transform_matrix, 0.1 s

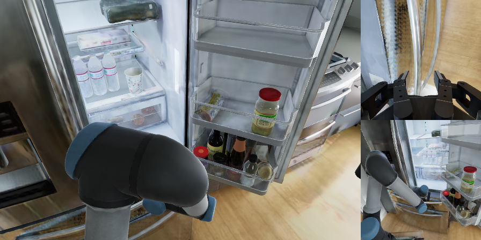R 495 -136 240, 31 34 -89, -93 -9 -36, 42. Camera -122 1 1172, 69 -34 -63, -43 -90 0
matrix: 0.206 -0.928 0.310 0.495 -0.935 -0.093 0.341 -0.136 -0.288 -0.360 -0.887 0.240; gripper: 0.042

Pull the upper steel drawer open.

matrix: 0.206 -0.929 0.309 0.503 -0.935 -0.093 0.343 -0.127 -0.290 -0.359 -0.887 0.222
